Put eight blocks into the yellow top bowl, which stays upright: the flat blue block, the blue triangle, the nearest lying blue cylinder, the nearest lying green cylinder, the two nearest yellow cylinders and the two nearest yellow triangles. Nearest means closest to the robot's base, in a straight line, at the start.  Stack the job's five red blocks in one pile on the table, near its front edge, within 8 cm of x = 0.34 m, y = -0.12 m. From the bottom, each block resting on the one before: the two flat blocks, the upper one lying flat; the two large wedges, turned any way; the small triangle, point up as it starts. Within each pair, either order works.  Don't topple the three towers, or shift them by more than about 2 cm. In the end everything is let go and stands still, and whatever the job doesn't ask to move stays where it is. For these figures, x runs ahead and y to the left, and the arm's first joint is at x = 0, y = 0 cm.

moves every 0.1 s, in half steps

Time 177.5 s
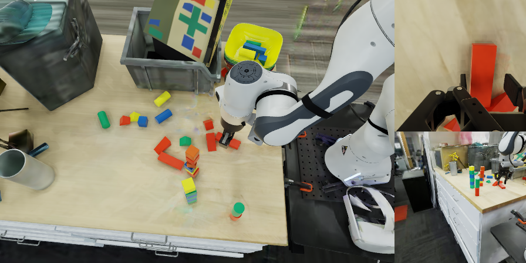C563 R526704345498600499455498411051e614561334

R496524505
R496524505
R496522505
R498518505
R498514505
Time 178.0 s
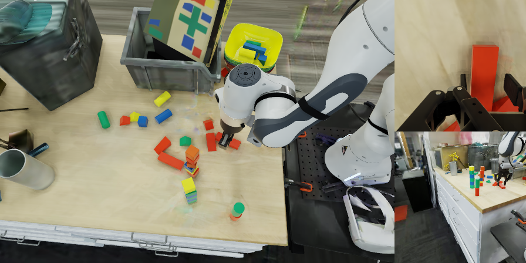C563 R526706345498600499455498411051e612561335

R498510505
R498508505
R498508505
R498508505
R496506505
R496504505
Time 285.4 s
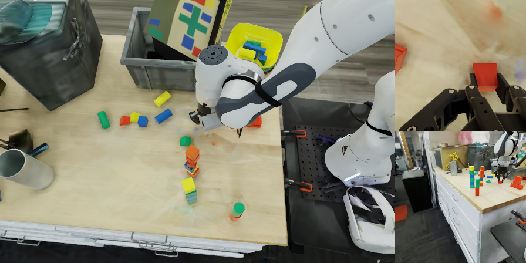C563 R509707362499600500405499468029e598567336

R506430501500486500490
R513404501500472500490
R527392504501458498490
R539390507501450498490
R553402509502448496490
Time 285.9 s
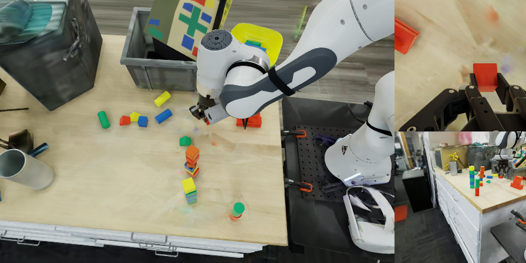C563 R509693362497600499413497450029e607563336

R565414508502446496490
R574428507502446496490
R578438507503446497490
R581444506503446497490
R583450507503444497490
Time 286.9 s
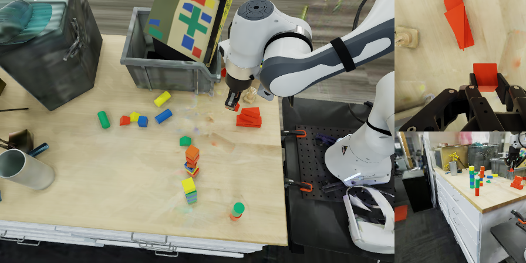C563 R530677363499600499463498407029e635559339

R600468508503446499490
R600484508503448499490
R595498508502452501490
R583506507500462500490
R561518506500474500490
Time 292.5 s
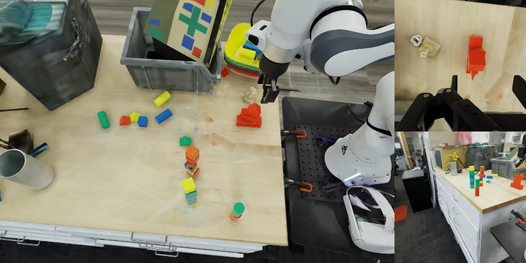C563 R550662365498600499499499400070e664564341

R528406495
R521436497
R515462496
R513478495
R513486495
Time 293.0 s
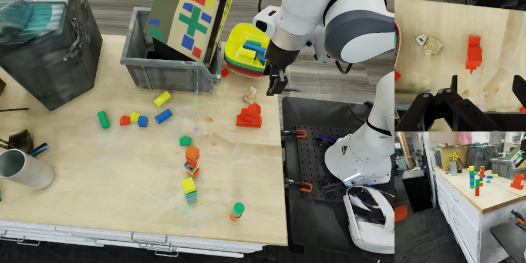C563 R551654365497600499499499400070e669567340

R513486495
R511486494
R511486494
R511486494
R511486494
R513486495
R509486495
R506490496
R504492495
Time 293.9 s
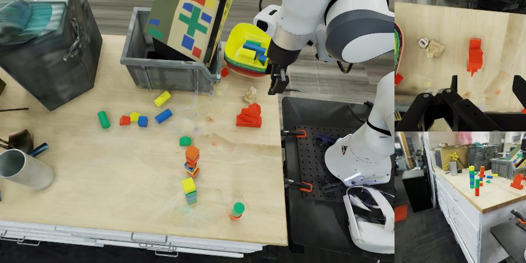C563 R552653365499600501498501400070e669567339

R503494493
R503494493
R503494493
R503494493
R503494493
R502494495
R502494496
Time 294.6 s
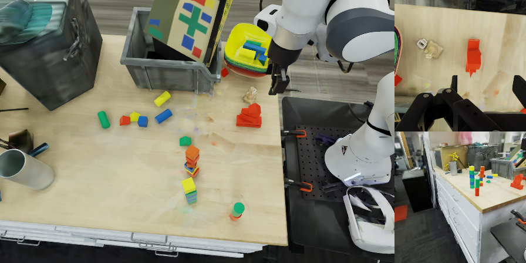C563 R552652364499600500498500400070e669567339

hold
hold
hold
hold
hold
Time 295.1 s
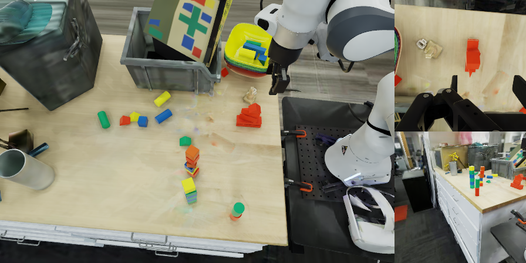C563 R553652364499600499497499400070e669567338

hold
hold
hold
hold
hold
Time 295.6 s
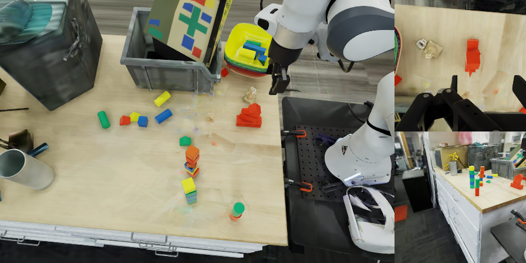C563 R553652364499600499497499400070e669567338

hold
hold
hold
hold
hold
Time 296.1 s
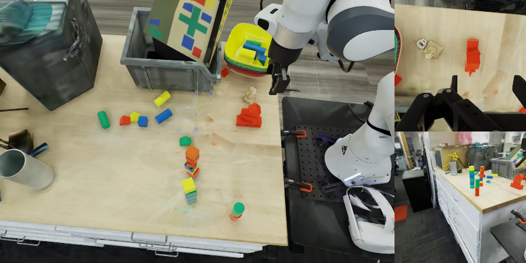C563 R553652364499600499498499400070e669567338

done
